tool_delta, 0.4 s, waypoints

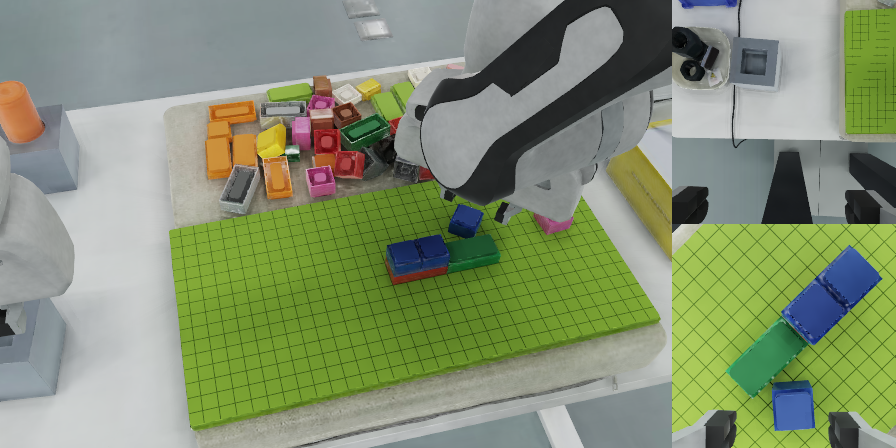R 158 553 483, 0 100 0, -86 0 51, 52. L -263 376 216, -1 100 -2, 98 2 21, 78. Camera 621, 0 78 63, 100 0 0

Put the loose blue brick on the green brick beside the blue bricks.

R492508514500501479502 L500500500500500500501
